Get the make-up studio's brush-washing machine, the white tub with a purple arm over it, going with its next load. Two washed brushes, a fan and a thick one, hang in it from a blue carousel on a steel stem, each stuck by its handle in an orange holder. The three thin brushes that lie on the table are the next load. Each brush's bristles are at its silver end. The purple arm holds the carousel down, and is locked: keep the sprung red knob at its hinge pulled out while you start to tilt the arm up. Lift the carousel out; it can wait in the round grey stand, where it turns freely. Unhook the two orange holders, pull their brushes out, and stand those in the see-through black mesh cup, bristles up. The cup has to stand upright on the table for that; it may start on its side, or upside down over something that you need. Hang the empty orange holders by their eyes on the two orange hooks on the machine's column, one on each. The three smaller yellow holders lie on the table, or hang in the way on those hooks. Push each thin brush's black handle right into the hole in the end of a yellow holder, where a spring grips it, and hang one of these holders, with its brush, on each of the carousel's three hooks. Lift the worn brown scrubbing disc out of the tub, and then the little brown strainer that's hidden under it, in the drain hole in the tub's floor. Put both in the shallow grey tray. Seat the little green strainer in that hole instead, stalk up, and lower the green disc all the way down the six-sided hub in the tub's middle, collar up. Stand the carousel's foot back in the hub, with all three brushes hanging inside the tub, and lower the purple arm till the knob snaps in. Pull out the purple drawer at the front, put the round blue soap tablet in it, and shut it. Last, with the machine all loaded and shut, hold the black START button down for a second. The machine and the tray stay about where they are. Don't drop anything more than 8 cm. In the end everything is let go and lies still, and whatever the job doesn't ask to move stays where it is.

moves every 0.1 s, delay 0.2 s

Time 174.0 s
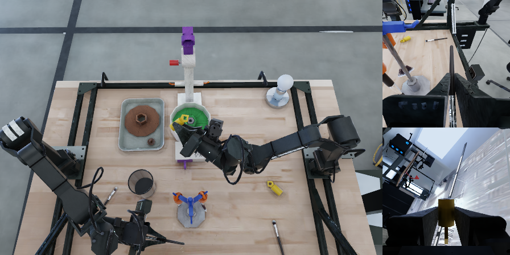C565 R487678337421485560474420446022 L480709260587547486483501401006

hold
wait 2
L500495510500497498495
L499483535501489494495
L496472565501481490495
L490468581501476488495
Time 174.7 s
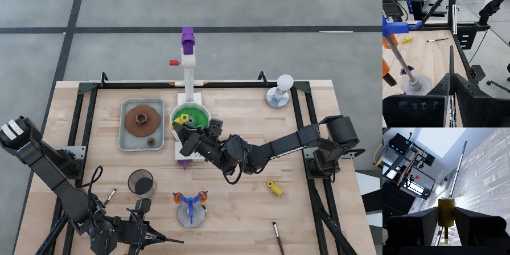C565 R487678337422485560475419447022 L480708263588545488486501401006

L485473576502477489495
L487483551501484492495
L493493522500493497495
L498498505
hold
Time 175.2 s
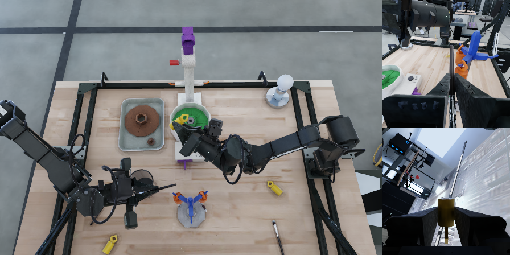C565 R487678337422485560475419447022 L475695294594530519519503402006

hold
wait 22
L502497521502494498495
L502487567506479493495
L493482601510467490495
L487486587509471492495
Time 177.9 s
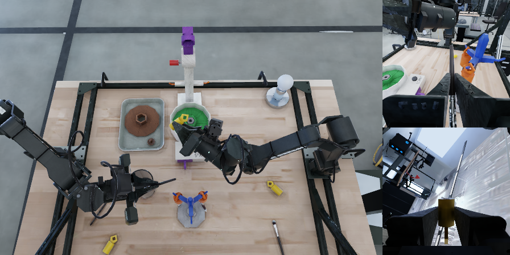C565 R487678337422485560475419447022 L475694301593527526526503404006

L491494541505486496495
L497499508501497499495
hold
hold
hold
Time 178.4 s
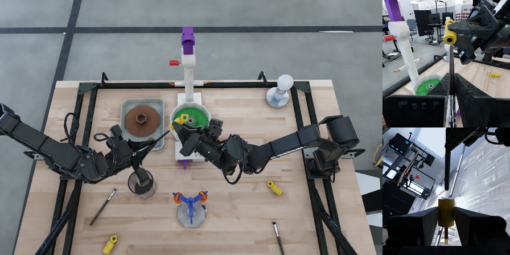C565 R487678337422485560475419447022 L472689327582515555554509416006

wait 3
L502500501
L503499502
L503497503500501500495
L504497503
L504498503
L503497503
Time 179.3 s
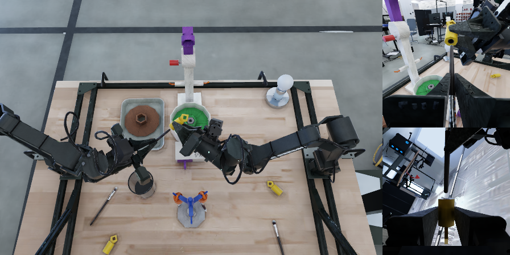C565 R487678337422485560475419447022 L473689328582515555554508416006

L503498502501501501495
L504497502
L504498502
L503497503
L503498503
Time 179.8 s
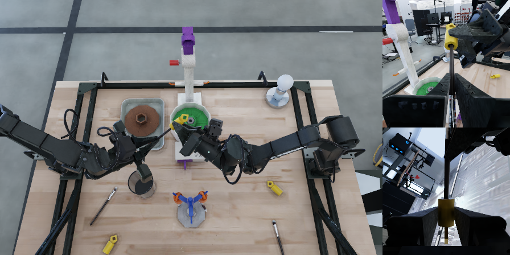C565 R487678337422485560475419447022 L475687330583516554553509416006

L504498502
L504498503500501500495
L503499502
L502499502
L503498502
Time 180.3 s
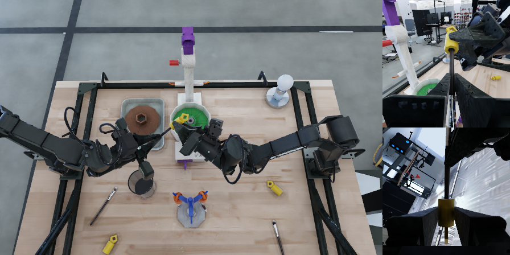C565 R487678338422485561474419447022 L476686331583516553552509415006

L504498502
L504497502
L504498502
L504498502
L504498502
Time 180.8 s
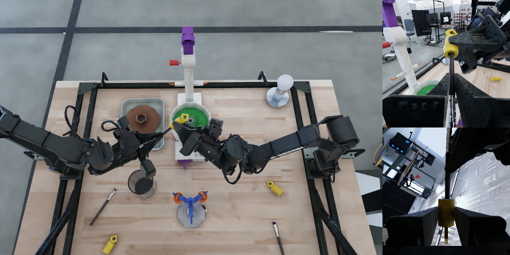C565 R487678338422485561474419447022 L478685332583515553552509415006

L504498502
L504499502
L504498502
L504498502
L500500500
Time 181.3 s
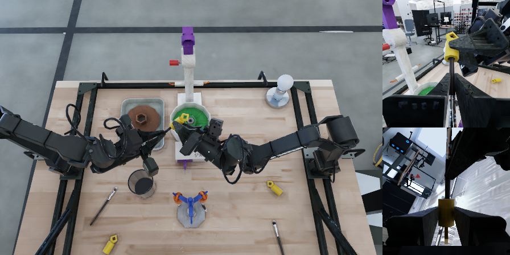C565 R487678338422485561474419448022 L479684333583515553553509415006

L500500500
R498502498
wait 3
L502499501
R499501498 L504498501
R499501499 L505497502
R499502498 L505498502
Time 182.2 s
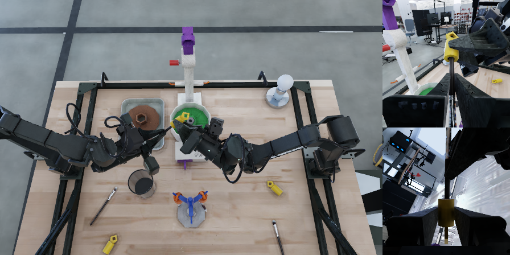C565 R488677339423485562474418448022 L480683334583516554553509416006

R498502497 L500500500
R498503497 L500500500
R497503496 L500501500
R498503497 L499500500
R498502497 L499499499
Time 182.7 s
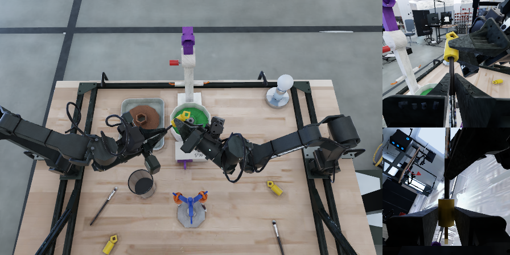C565 R488676339424484563474418448022 L480683334583516554553509416006

R498502497 L499500499
R498503497
R498503497
R498502498
R498502498
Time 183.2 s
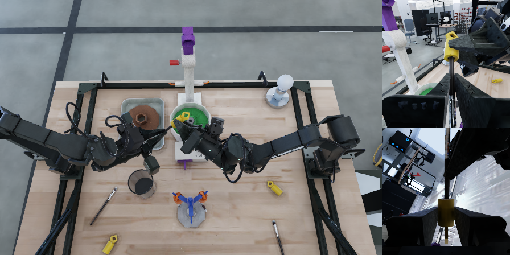C565 R488676339423484562475418448022 L480683334583516553552510415006

R498503498 L501499501500499500519
R499502498 L501499501500499500519
R499502498 L500499500500500500514
hold
hold
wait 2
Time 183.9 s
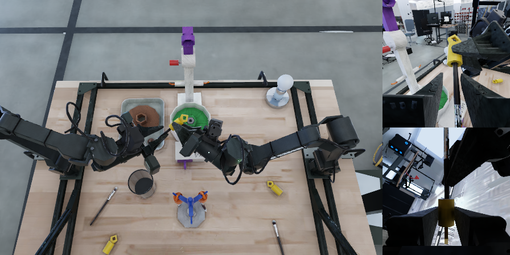C565 R487677337421485560475419447022 L480683334583516554553510416023

L497499498
L493497496
L492497495
L492497495
L493498496
L494499496500501501500
L495499497
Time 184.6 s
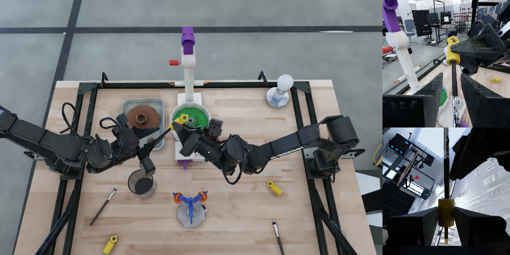C565 R487677337421485560475419447022 L477681332583516553552510415023

L492490495
L488480493
L491485495
L497495499
hold
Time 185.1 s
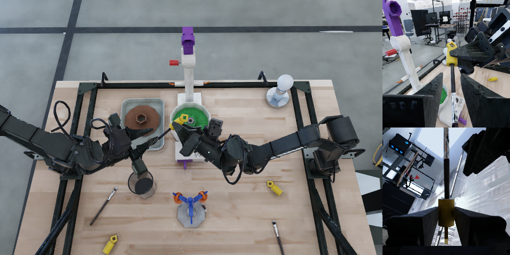C565 R487678337421485560475419447022 L473677329584516552551510415023

hold
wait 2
R497498483503494497490
R493492437511480492490
R496486383521464488490
R512484345528453488490
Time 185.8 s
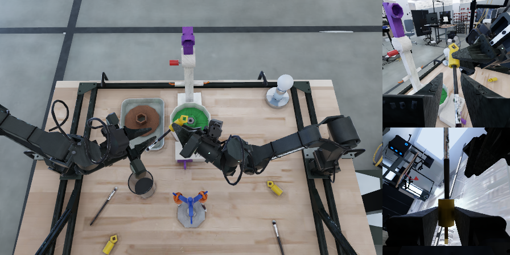C565 R486677332418486555476421443022 L473676329583516553552510415024

R535485340530450491490
R548488364527456496490
R540494414518470499490
R519497466507488500490
R504499495
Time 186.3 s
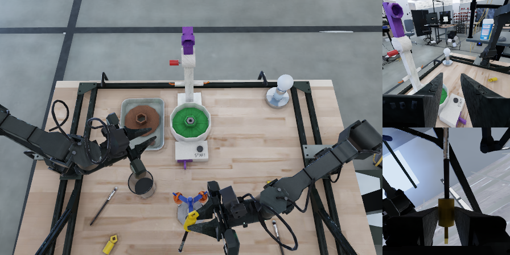C565 R499671264403493477524456413022 L473676329583516553552510415024

hold
hold
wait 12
R492536501504503491490
R485601509512509474490
R488621514514511469490
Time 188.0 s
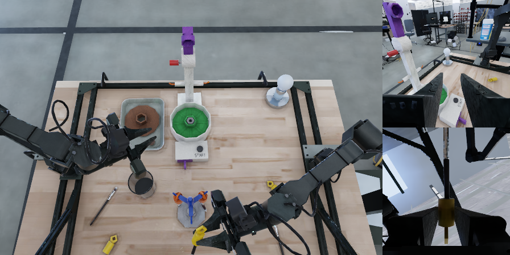C565 R501672259404495472528459413022 L473676329583516553552510415024

R496571510509507482490
R500515503502502496490
R500497500
hold
hold
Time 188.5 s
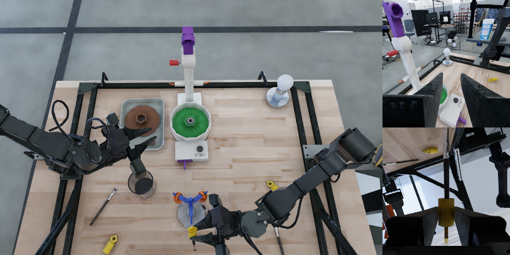C565 R499704263405527484507466406022 L473676329583516553552510415024

hold
L501501498500501501500
L504502491500505502500
L508505482500511504500
L512507473499516506500
L513508465499521507500
L511510459498524508500
L508510454498526509500
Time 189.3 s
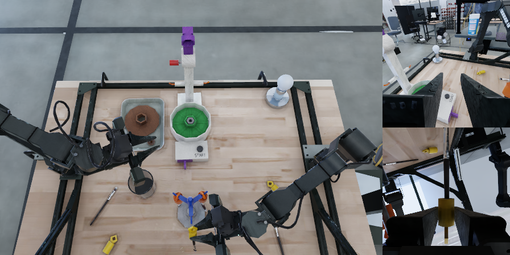C565 R499704263405527484507466406022 L476678321590522538536512408024

L505511451497526510500
L501510451497527509500
L496510452497527509500
L493507456497525508500
L491506461497522507500
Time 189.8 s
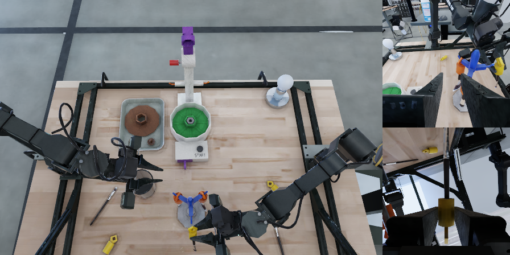C565 R499704263405527484507466406022 L479684298592538495491509401024

L490504469497518506500
L491503477498513504500
L494501486499508502500
L498500495499503501500
hold
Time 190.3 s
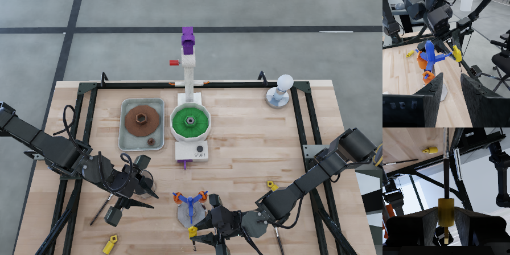C565 R499704263405527484507466406022 L475686282581546465460501409024

hold
hold
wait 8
R499503507
R499508513501501500490
R499507511
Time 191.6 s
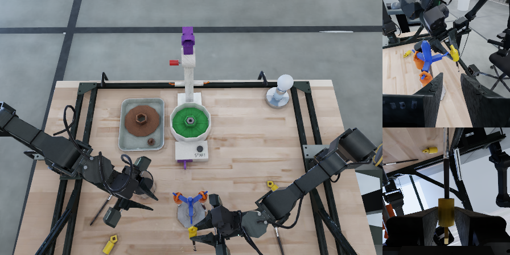C565 R499704264405527484507466406022 L475687281581546463458501409024

R499505509507501500490
R499505510511501501490
R499505510511501501490
R500504508510500500490
R500503507510500500490
